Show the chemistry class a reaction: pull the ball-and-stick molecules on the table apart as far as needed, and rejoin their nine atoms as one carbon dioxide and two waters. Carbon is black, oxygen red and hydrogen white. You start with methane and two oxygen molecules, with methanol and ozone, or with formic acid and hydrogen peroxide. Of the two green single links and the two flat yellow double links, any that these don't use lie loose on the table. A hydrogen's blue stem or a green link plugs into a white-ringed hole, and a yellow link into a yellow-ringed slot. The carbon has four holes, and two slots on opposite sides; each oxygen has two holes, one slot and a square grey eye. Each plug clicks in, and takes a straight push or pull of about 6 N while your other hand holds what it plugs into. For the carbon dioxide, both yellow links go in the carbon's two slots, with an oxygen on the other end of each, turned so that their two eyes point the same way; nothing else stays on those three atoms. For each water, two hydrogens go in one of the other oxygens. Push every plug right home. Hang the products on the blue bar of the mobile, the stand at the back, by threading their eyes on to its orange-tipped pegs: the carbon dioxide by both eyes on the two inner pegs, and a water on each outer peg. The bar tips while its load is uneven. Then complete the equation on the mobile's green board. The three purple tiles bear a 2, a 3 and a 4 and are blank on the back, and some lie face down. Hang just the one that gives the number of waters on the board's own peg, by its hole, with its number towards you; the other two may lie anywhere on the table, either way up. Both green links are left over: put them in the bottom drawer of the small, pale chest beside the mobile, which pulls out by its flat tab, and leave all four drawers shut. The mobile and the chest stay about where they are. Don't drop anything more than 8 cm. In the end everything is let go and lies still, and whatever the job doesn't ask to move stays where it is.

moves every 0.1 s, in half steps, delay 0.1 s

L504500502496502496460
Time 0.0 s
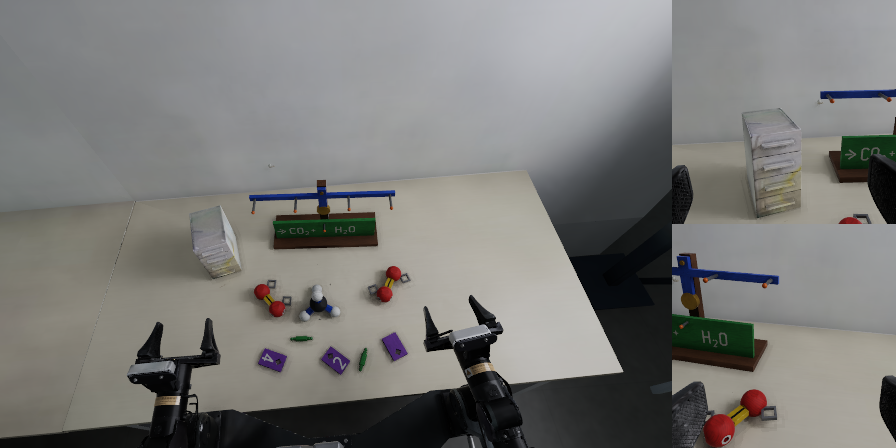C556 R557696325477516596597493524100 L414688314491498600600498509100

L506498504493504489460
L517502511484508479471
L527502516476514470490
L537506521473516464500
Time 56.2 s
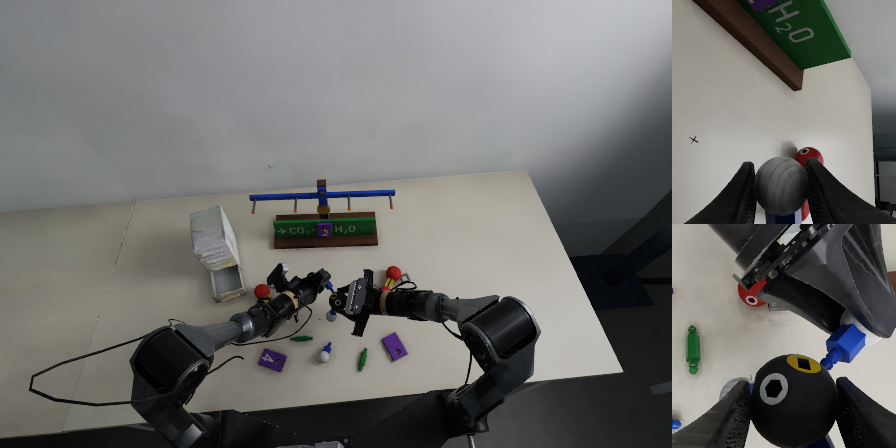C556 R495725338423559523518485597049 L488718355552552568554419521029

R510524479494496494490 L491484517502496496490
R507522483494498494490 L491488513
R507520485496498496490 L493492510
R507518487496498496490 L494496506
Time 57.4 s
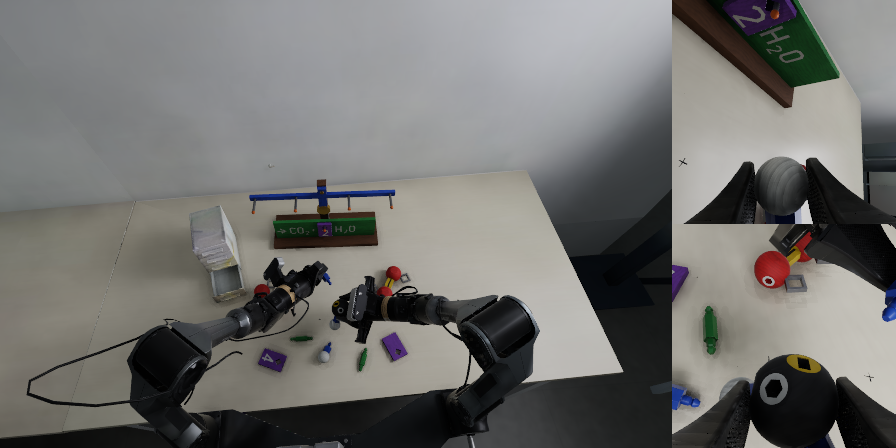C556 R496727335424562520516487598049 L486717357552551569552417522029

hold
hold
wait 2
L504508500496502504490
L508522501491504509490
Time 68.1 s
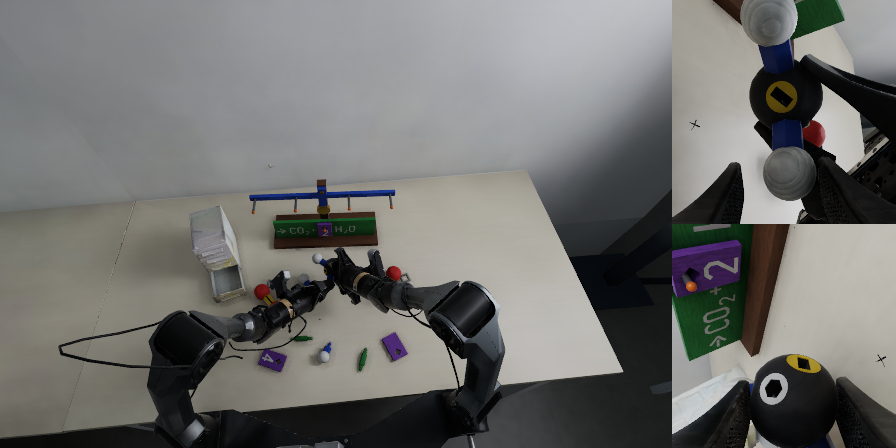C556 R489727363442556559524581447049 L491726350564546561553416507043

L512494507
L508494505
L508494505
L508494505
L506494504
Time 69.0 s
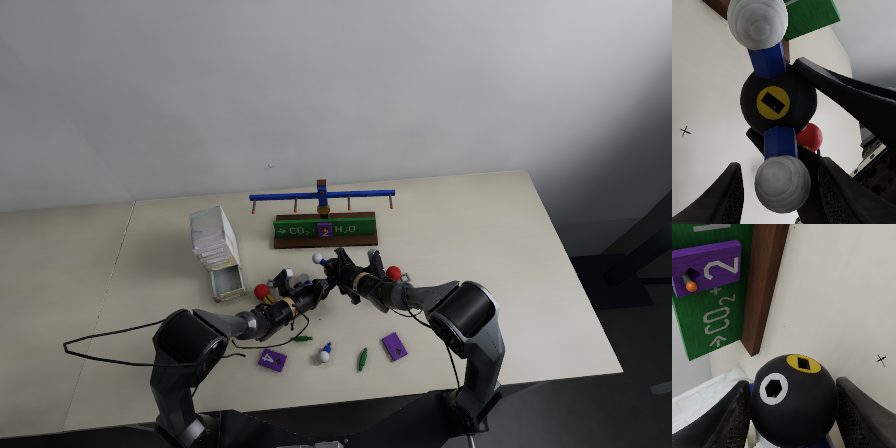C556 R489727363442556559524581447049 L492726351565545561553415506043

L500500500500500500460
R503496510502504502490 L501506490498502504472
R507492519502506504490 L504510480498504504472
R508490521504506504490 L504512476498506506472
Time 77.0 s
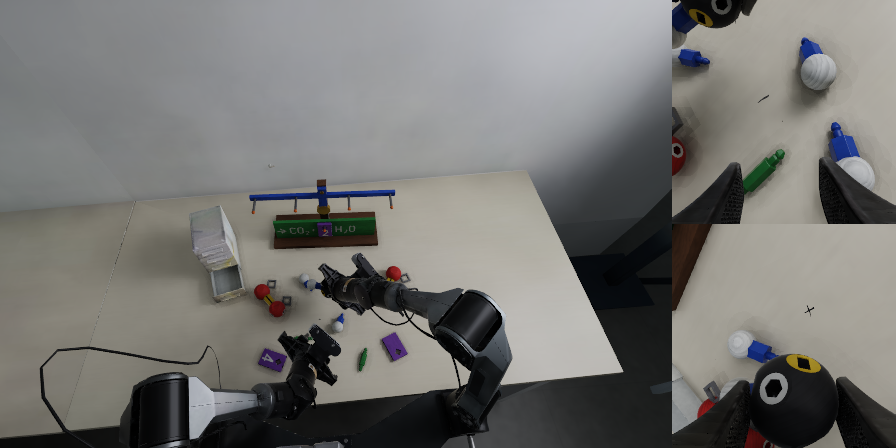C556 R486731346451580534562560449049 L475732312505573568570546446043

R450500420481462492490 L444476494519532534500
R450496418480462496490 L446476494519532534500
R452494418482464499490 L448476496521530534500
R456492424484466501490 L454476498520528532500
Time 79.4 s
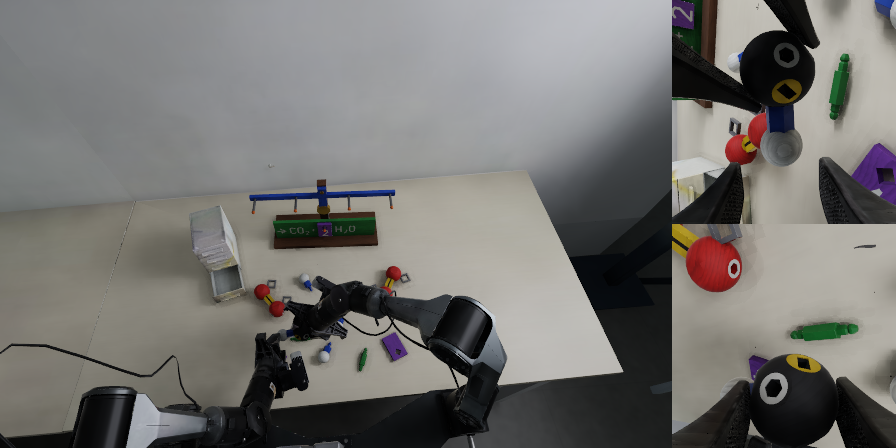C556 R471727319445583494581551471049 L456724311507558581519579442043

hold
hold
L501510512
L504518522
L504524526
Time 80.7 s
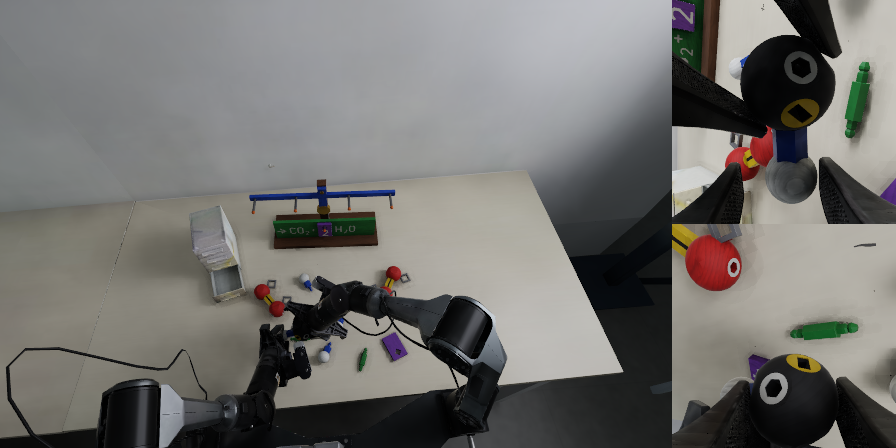C556 R471727319445583494581551471049 L457728319507557582520580443043

L500514502
L498512500
L498512498
L498512498
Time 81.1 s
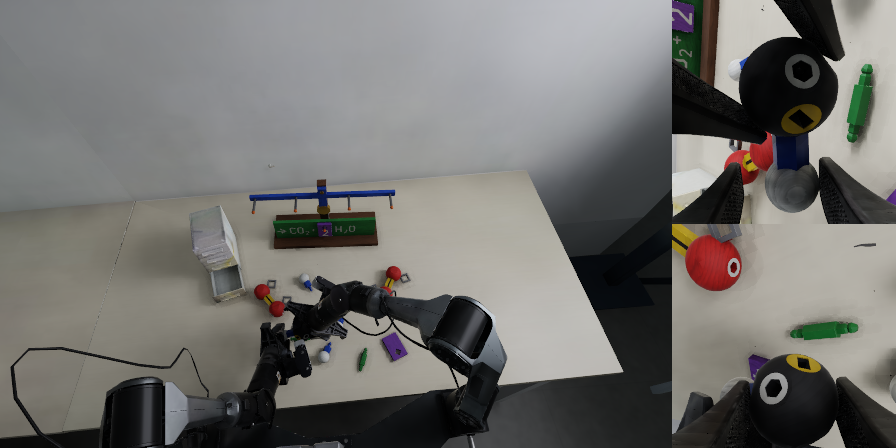C556 R471727319445583494581551471049 L457729319508556582520580443043

L498512498
L498508498
L500504500
hold
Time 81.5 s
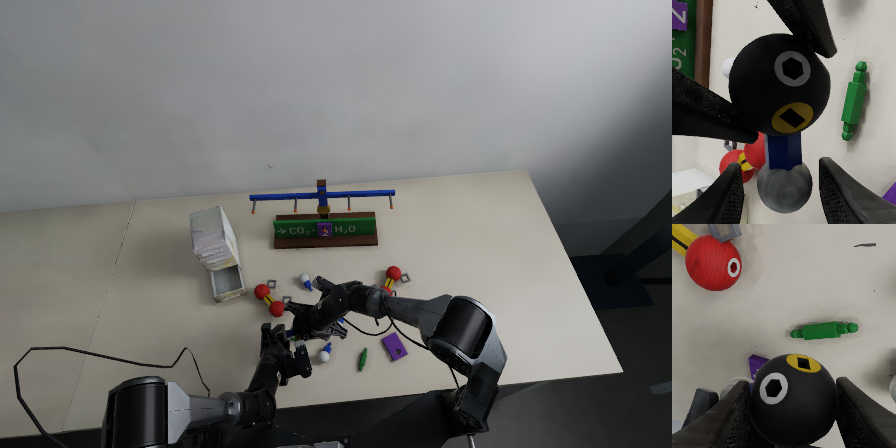C556 R471727319445583494581551471049 L457730319507558581519579442043

R500500500 L500502500500500500460
R498502500 L500500500502500500460
R506506500498500498490 L486504501500496502471
R514510501498500496490 L472506500500494504472
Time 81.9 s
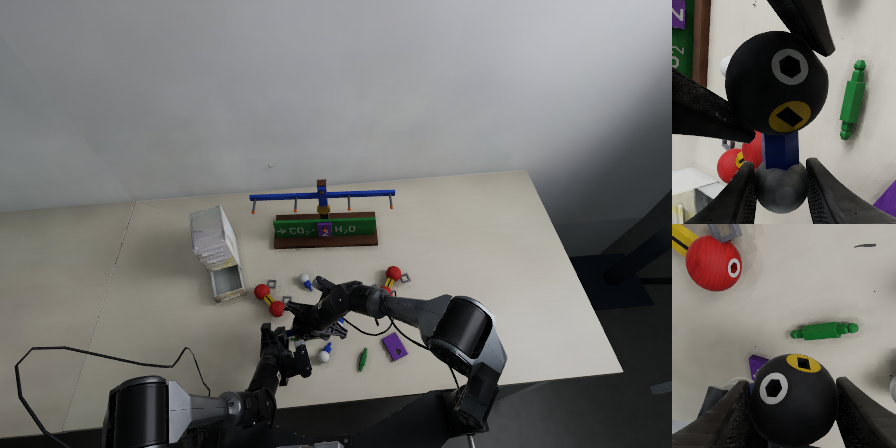C556 R471727319445583494581551471049 L457730319507558581520579442029

R516512501498500494490 L466508499502492506472
R518514501498500494490 L460508501500490506490
R520514502496500494490 L458508501501490508490
R522516504498500494490 L452508500501488508490
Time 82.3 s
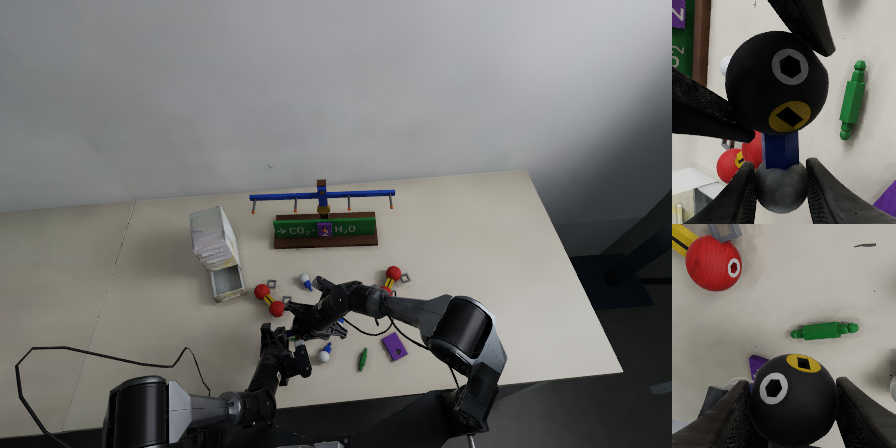C556 R471727319445583494581551471049 L457730319507558581520579442029

R526516504499500492490 L446510500501488510490
R526518504497500492490 L444510500501488510490
R524516502496498494490 L450506500501488508490
R518512501 L468500502502490502490
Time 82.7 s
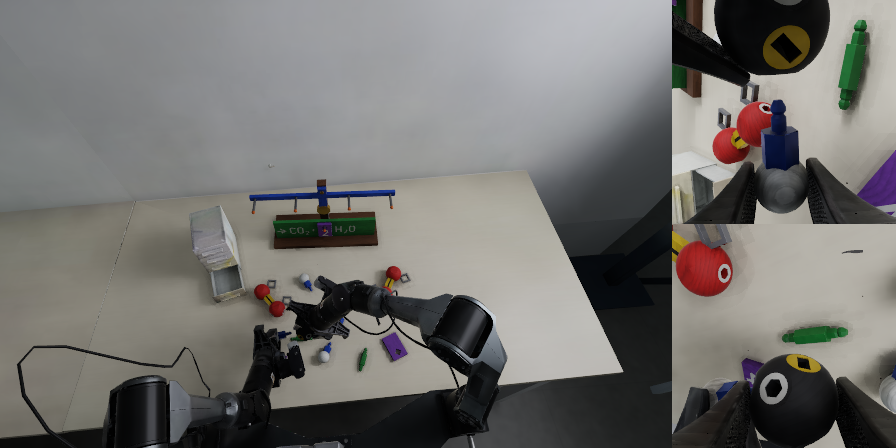C556 R473728319446584493582550470049 L451732318502559581518579442029

R516510501 L482496503502494500490
R512510501 L486494503
R510508501 L490494503
R510506503 L492494503
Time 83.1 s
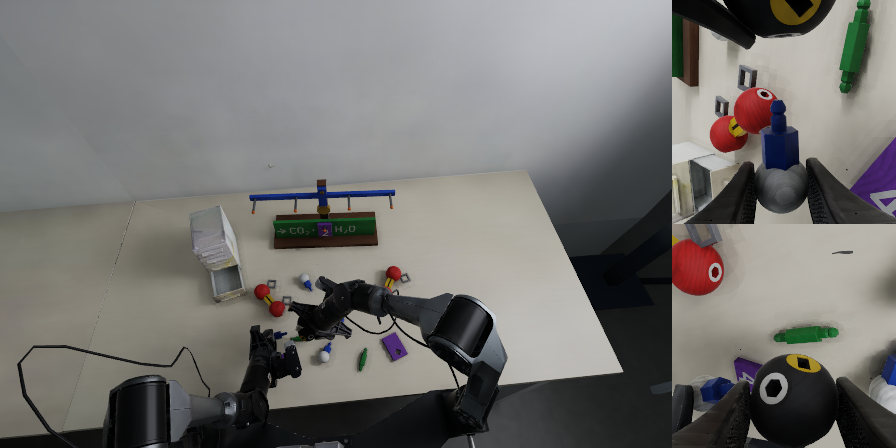C556 R474729319447585492583549471049 L448733318499559580518579442029

R510506501 L494494504
R508506501 L494494502
R504504500 L494494502
L496494502
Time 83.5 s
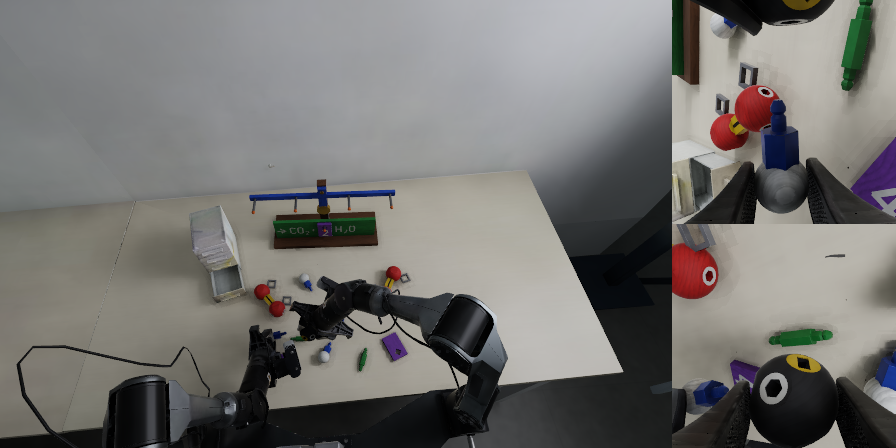C556 R475729319448585492583548471049 L448732318499559581519579442029

L498496502
hold
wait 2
R515498511498506498490 L507498509500494502490
R530494522496510496490 L517494517500490506490
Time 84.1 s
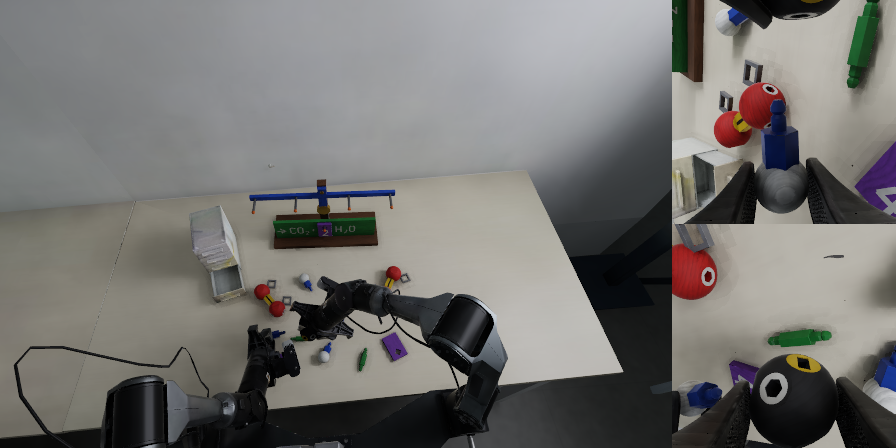C556 R475729319448585492583548470049 L447732319498559581520580443029

R551492536497516492490 L530494528495486510490
R567490541495520490490 L535498535493482513490
R573490544495520488490 L537500537491482513490
R577492542495522486490 L539504535487482513490
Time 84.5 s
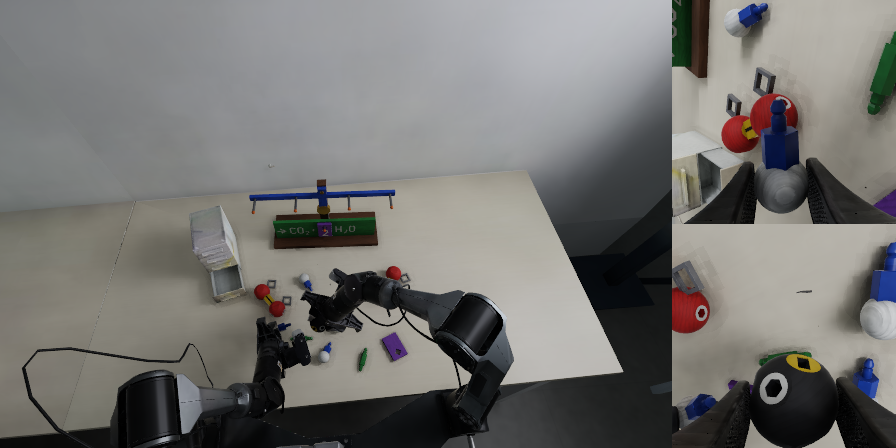C556 R483728325450587495581544461049 L452730323489560579523579444029

R579492538497522486490 L541508535483482513490
R583492536497524486490 L542510533479484512490
R558494525497516490490 L528510522485490509490
R561494521497516488490 L530512522483492507490
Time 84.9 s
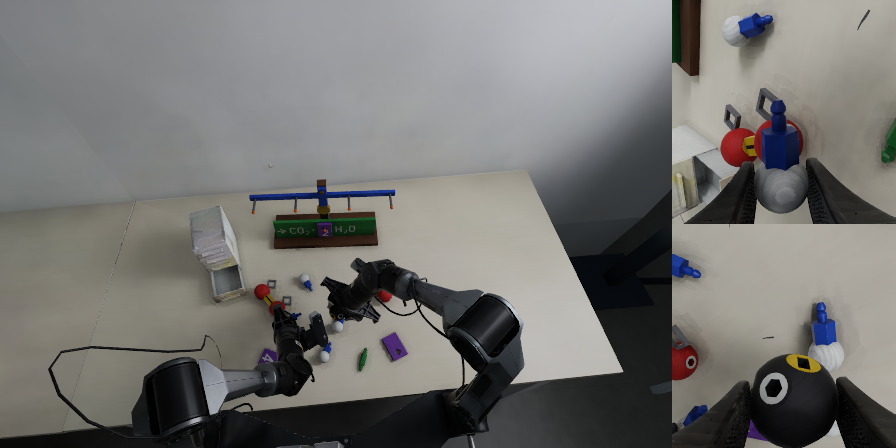C556 R495727332456590499578538450049 L458731328477565572526576440029

R569494521497520488490 L538516525480492504490
R582492526495524486490 L548516530476492504490
R561496519497518488490 L537514521482496505490
R561500515497518488490 L539514521480498500490
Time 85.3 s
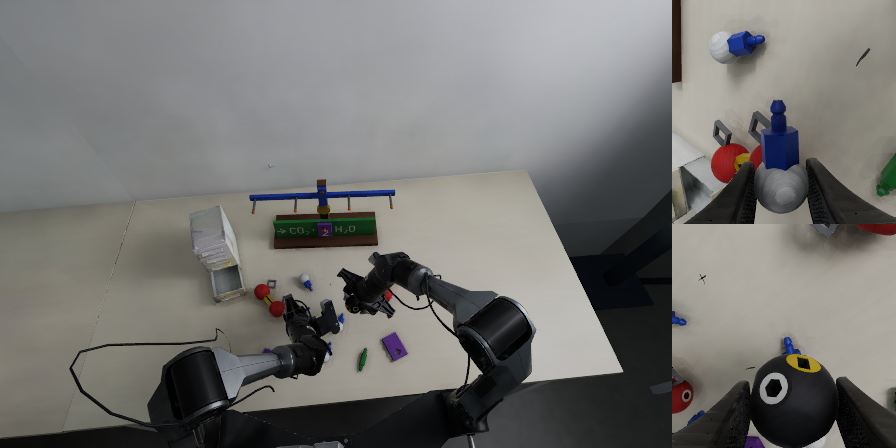C556 R506725336461592501574532441049 L464732332472571564529570434029

R571504515497520486490 L544518525478498498490
R587504517495526484490 L556518530474500496490
R563504513497518488490 L540514521480502496490
R562508507497518488490 L542514521480504494490
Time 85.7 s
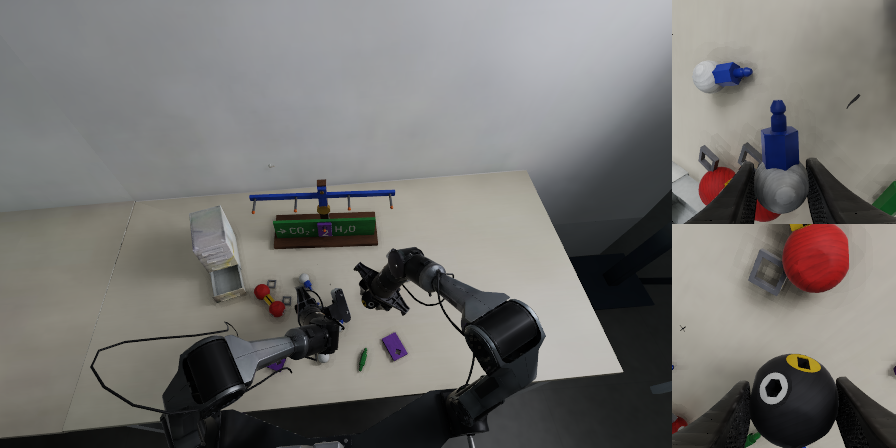C556 R516726339468595503569526432049 L470734336471579554532562428029

R570514505497520488490 L548516526479504492490
R584520506495526486490 L560516533477506490490
R562514505497518490490 L546512524483508493490
R562514503497518488490 L546510524485510491490
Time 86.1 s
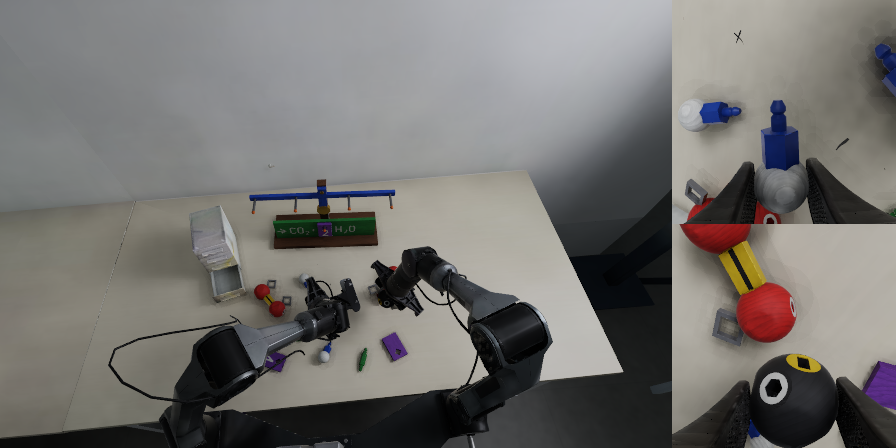C556 R529728340475597504561519423049 L478736340475586544534550421029

R570516499495520488490 L552510528483510487490
R584520498495526486490 L562510535479512484490
R562514497497520488490 L546508526485510489490
R563514493497520488490 L544506525487512487490
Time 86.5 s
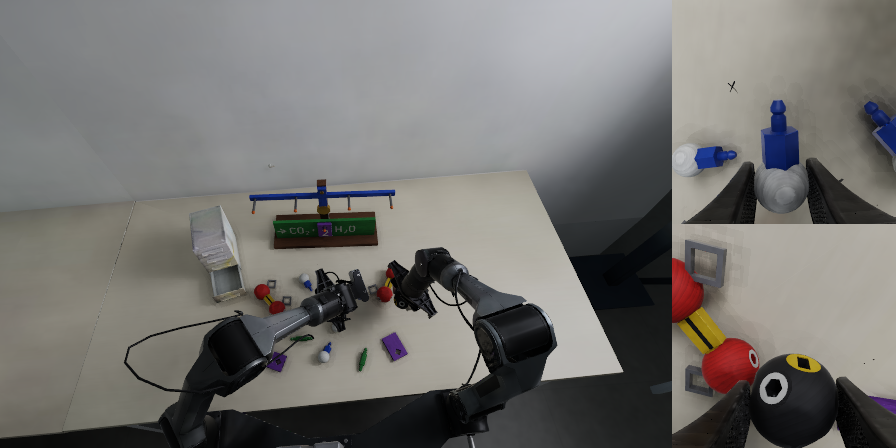C556 R538731340481598504554514417049 L484737343481591537535541416029

R571514491495522488490 L548506528489512485490
R581518488495524486490 L556504534487514481490
R559512490497518490490 L544502527491512485490
R549514492499514490490 L534508523495510488490
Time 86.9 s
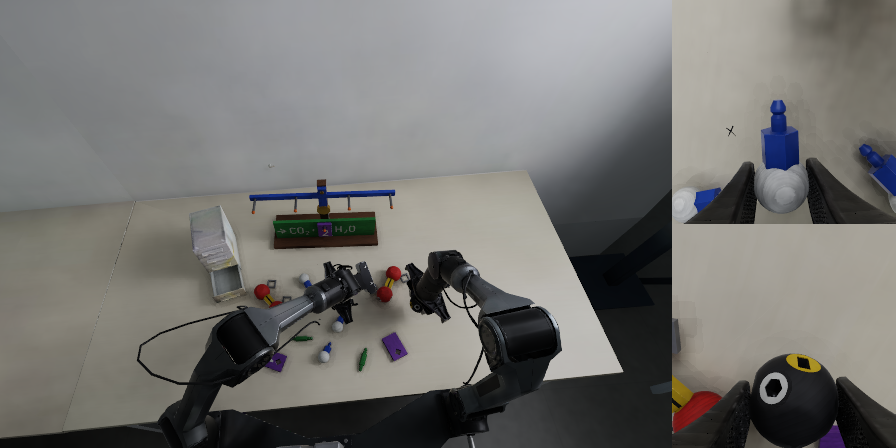C556 R549733338487599502544508411049 L491738347490595530534532412029

R545518491499514492490 L529512518497510490490
R543520491499514492490 L529514520499510490490
R535516495499512492490 L527510518499508492490
R522520498500506494490 L523514516501506492490
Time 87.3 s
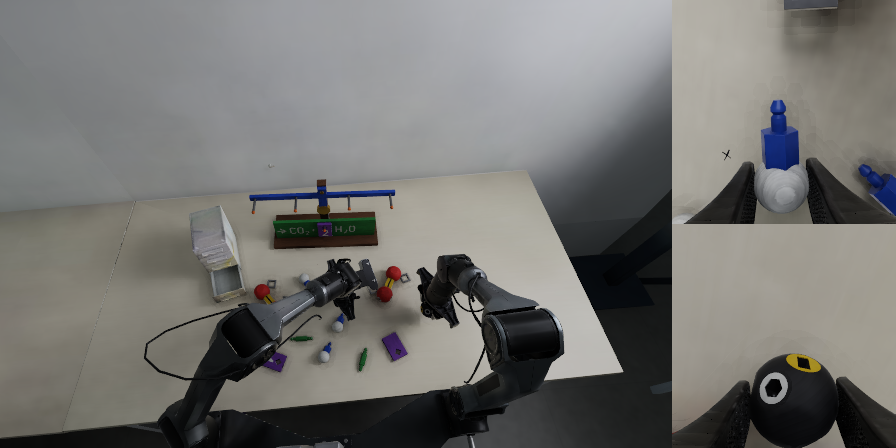C556 R555736336491600500537504407049 L493740348493596527533527410029

R514524501 L519516513502506494490
R510526501 L515518513504506494490
R508524503 L515518513504506494490
R506520502500502498490 L513516513504504494490
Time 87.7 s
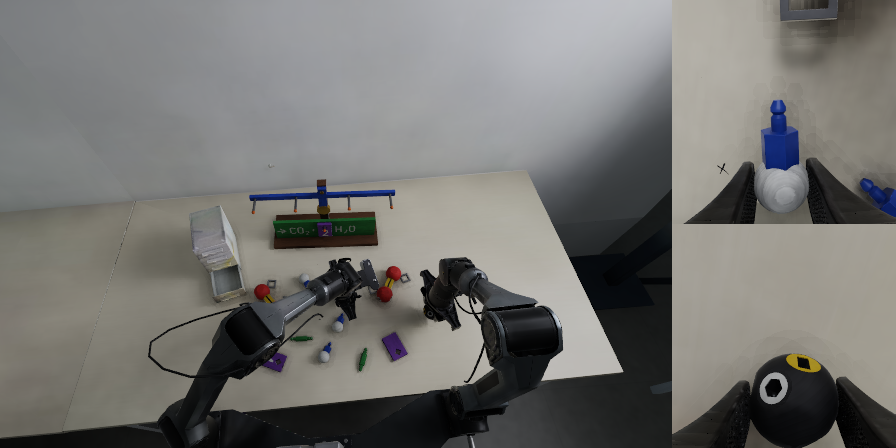C556 R557738335492600501535503406049 L495742349495596526533526409029

R506520502 L511518511504504496490
R504522500 L511518511502504496490
R504520500 L511516511502504496490
R504514500 L509512511504504496490
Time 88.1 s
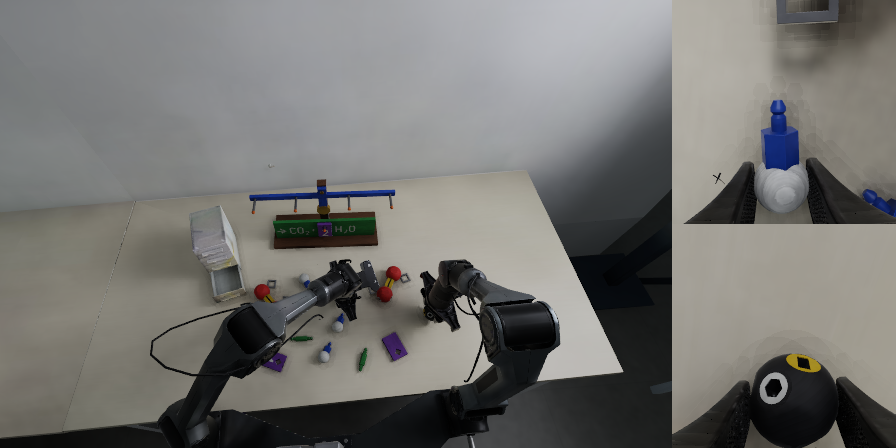C556 R557741335492600501535503406049 L495744349495597526532526409029

R504508502 L511506511504504496490
R504506502500500498515 L511504511504504496515
R502506500500500498515 L511504511504504496515
R502506500500500498513 L511504511504504496513
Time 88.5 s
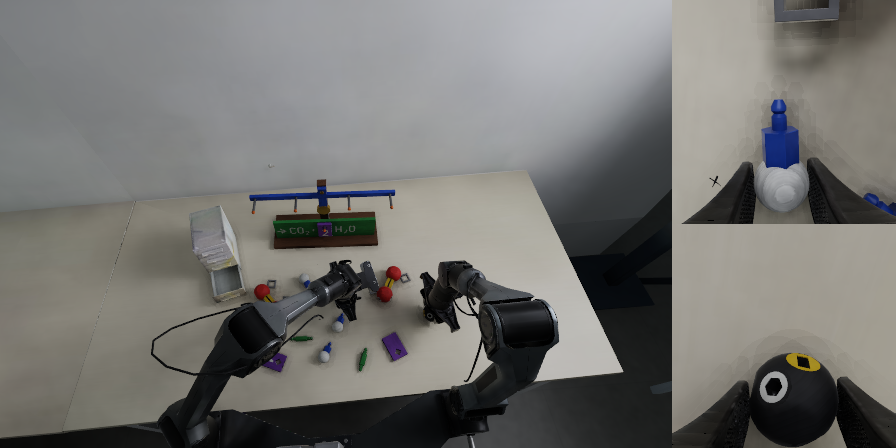C556 R558742336493600501535503406061 L495745349495597526532526409041

R502504500 L509502509504504496500
L508500507
L504500504
hold
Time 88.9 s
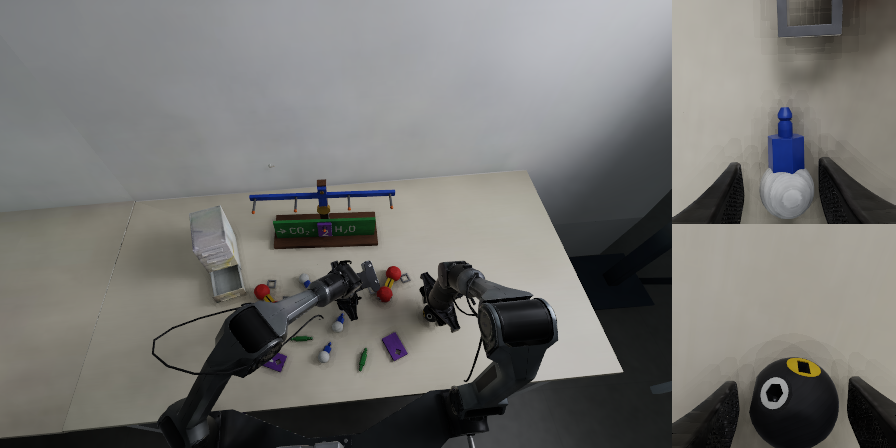C556 R558742336493600501535503406063 L496746350497596527532526409043

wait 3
R500490500 L498484496
R500482500 L499466490
R500460500 L493444485498494500500
R502440502 L487424481498490498500
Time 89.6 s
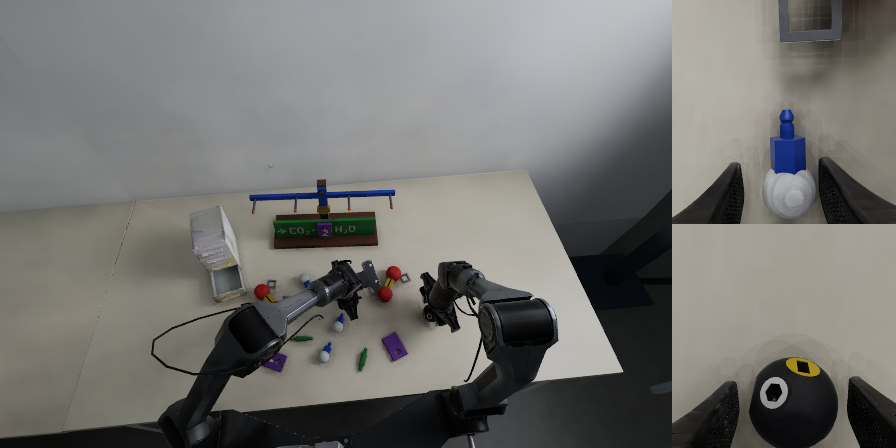C556 R558741335493600501535503406063 L496743350498596528532527409043

R502436504 L475436486496476496500
R500442504 L466456495494466494500
R500460502 L454478500493454491500
R500474502 L446490502491450491500
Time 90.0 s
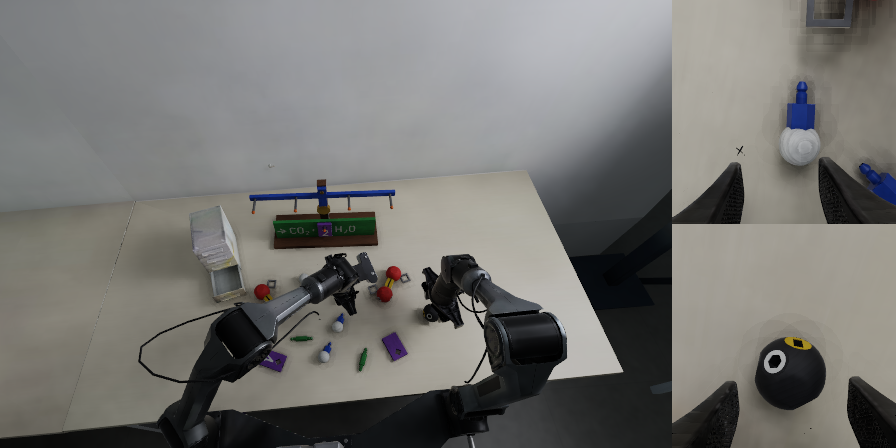C556 R558734335493600501535503406063 L493735350497596528542526413043

R500484504 L446492500491448489500
R500486506 L448492500491448489500
R499486508 L450492498491448489491
R500490506 L450492496491448489491
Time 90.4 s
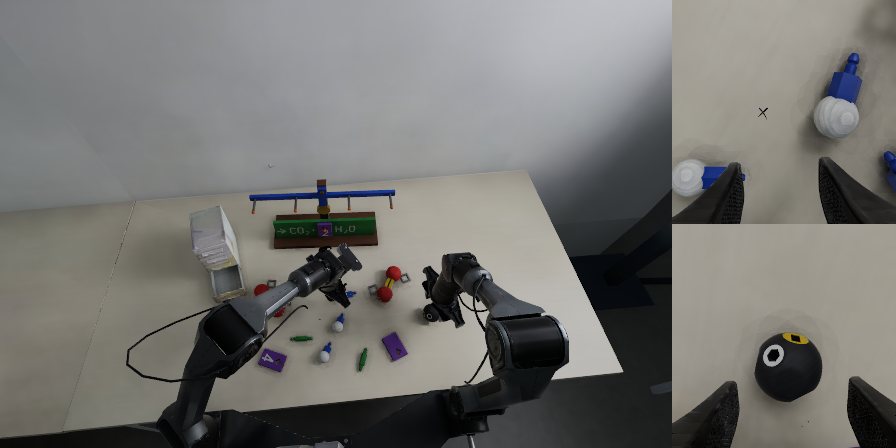C556 R558732335493600501535503406063 L485735351495597523564521426041

R500494502 L450492494491448491495
L450490494493448491500
L450490494493448491500
L450492492493448489500
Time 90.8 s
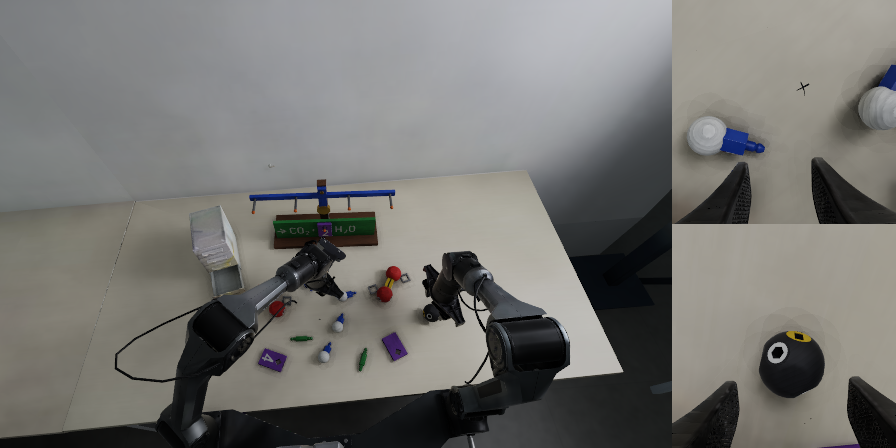C556 R558731336493600501535503406063 L478734352494598519583516446035

L453492490493448489500
L453492490493448491500
L455492490493448491500
L455492489493448491500
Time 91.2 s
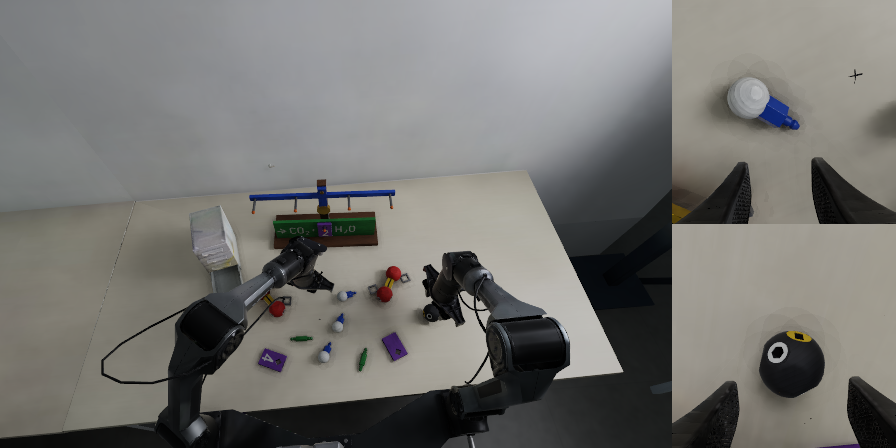C556 R558731336493600501535503406063 L471734352493599515595511470035

L455492487493448491500
L457492487493448491500
L457492485493448491500
L459492485493448491500
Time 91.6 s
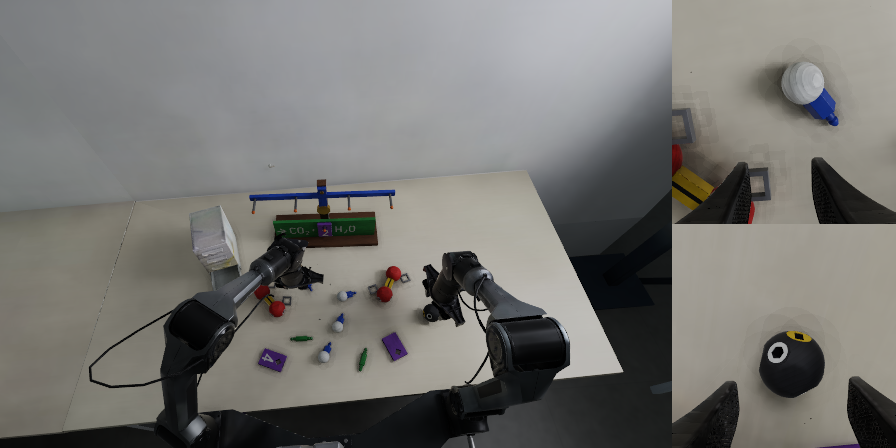C556 R558731336493600501535503406063 L464734351493599511600507497035

L459492483493448491500
L459494483493448491500
L459494483493448491500
L461494481492448493500
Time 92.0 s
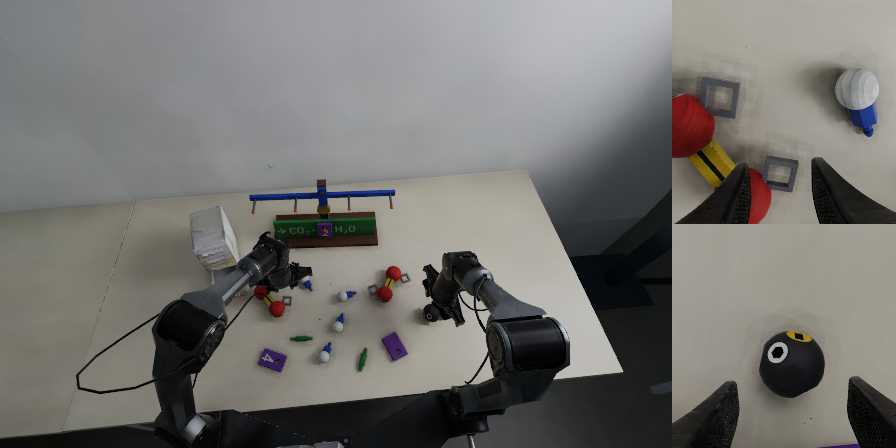C556 R558731336493600501535503406063 L457733350494600506597504524035

L463492481494450494500
L467492481494454494500
L475494482494464494500
L481494485494468496500
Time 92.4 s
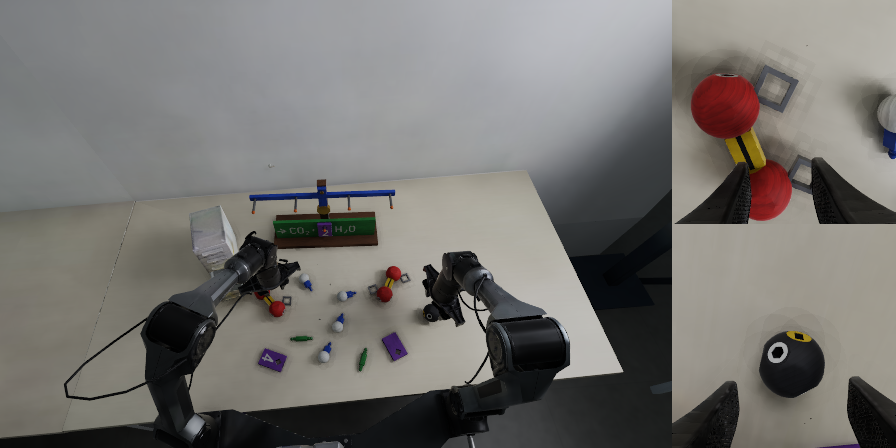C556 R558731336493600501535503406063 L451733349496600503588502547035

L485494485496472496500
L485494485496474496500
L485494485496474496500
L491494487496480496500
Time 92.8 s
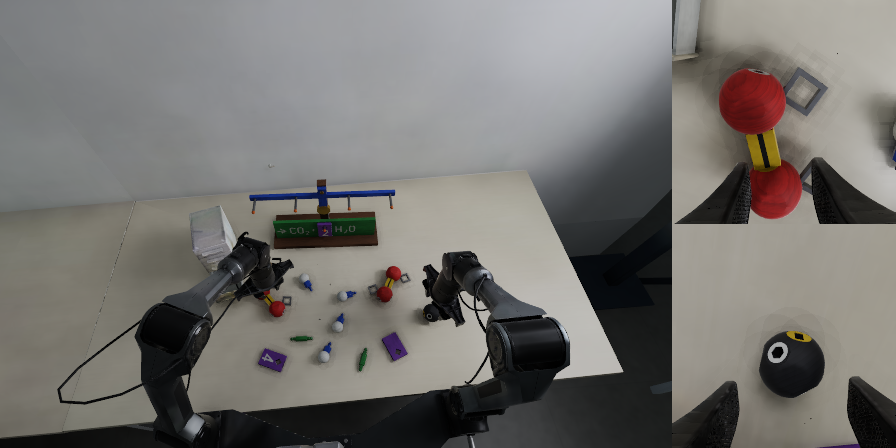C556 R558731336493600501535503406063 L449733348497600501581502559035

L491494487496480496500
L491494487496480496500
L493496487496484498500
L497496490498490498500
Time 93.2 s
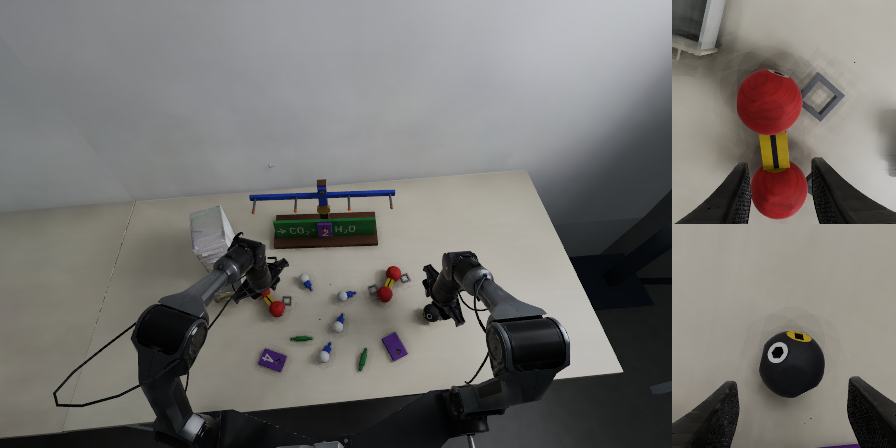C556 R558731336493600501535503406063 L447732348498600500575502566035

L501494490498494498500
L501494492
L501494492
L503494492
L502496494
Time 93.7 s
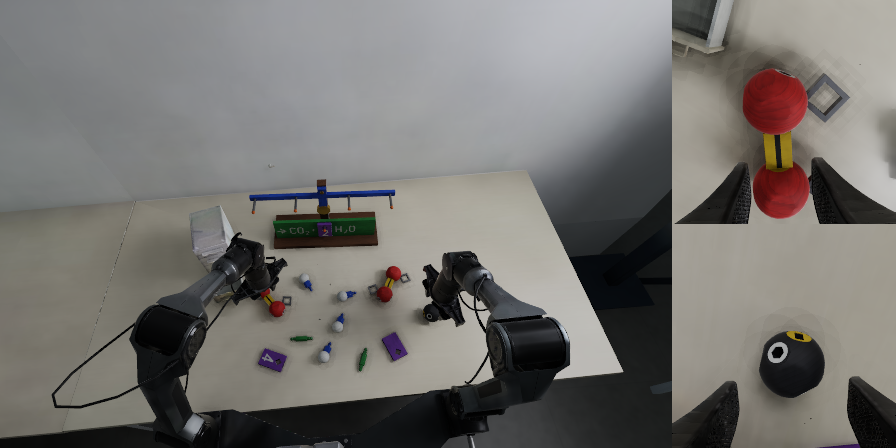C556 R558731336493600501535503406063 L446732348498600500574501568035

L500498494
L500500496
hold
hold
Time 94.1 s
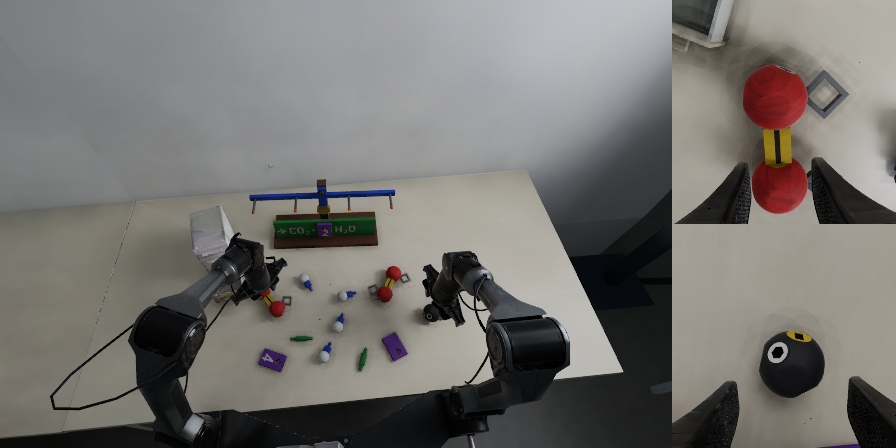C556 R558731336493600501535503406063 L447732347499600500573501568035

hold
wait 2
L500518500
L500532502
L500542502
